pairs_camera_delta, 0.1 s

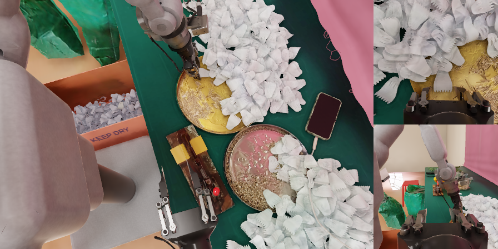R -20 82 438, -25 -81 54, 97 -24 9, 45. L 42 -181 826, 34 29 90, 1 95 -31, 48. Camera 744, 0 -32 -95

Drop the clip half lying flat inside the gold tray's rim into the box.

R: position x=+0 y=+0 z=+0 grip=-1 | L: position x=+3 y=+1 z=+3 rotation rx=+0.1 ry=+0.2 rz=+0.1 grip=-1
